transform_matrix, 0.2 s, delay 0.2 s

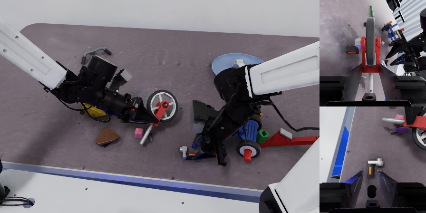R 184 -134 27, -6 50 -87, 99 15 2, 34. L 246 -11 51, 10 -85 -52, -54 -48 69, 34. Camera -250 -122 550, 74 13 -66, 17 -99 -1
right matrix: -0.134 0.989 -0.060 0.184 0.856 0.146 0.496 -0.134 0.499 0.016 -0.866 0.027; gripper: 0.034
left matrix: 0.837 -0.539 0.096 0.246 -0.214 -0.482 -0.849 -0.011 0.504 0.690 -0.519 0.051; gripper: 0.034

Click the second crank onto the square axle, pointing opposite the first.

right matrix: -0.129 0.989 -0.066 0.181 0.857 0.145 0.495 -0.126 0.499 0.007 -0.866 0.015
left matrix: 0.837 -0.539 0.096 0.246 -0.213 -0.482 -0.850 -0.011 0.505 0.690 -0.519 0.051; gripper: 0.020
